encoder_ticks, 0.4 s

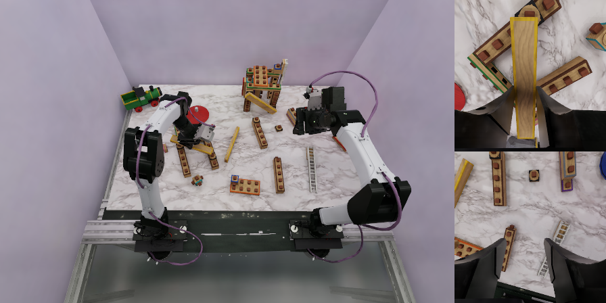R joints 5 80 75 -46 -10 -4, 345 -250 210, 59 21 -78, 24 -97 -8, 61. L joints -12 112 90 -71 25 97, 346 193 92, -13 -41 -90, -95 31 0, 31. Camera -161 69 939, 48 -3 -87, -1 -100 2
2100,2953,2897,1521,1935,2001,61,1907,3318,3076,1238,2331,3152,31

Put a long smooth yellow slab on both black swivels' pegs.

2100,2953,2897,1521,1935,2001,60,1904,3315,3050,1253,2379,3166,0
